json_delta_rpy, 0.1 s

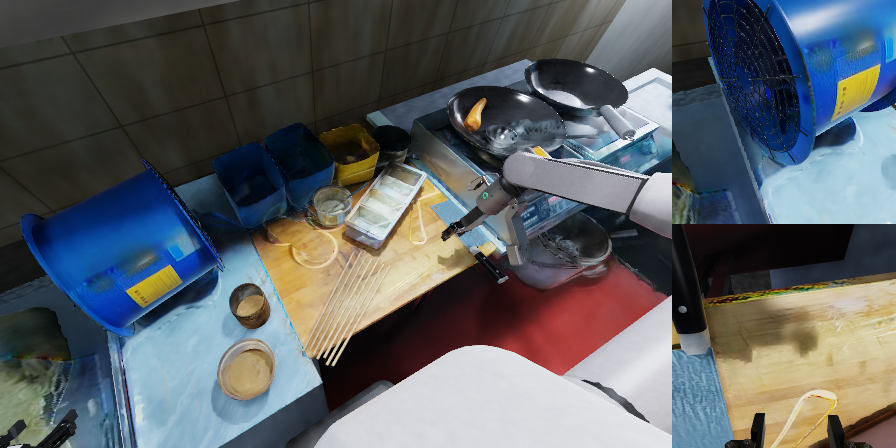R 354 -431 81, 22 14 -97, 12 98 17, 45. L 361 433 184, 73 -30 -61, -36 -93 3, 70. Camera 113 58 746, 51 -29 -81, -49 -87 0

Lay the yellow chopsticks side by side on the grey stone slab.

{"right": {"position": {"x": -14.8, "y": -17.7, "z": -6.7}, "rotation": {"roll": -1.4, "pitch": 3.8, "yaw": 1.3}, "grip": 0.65}}
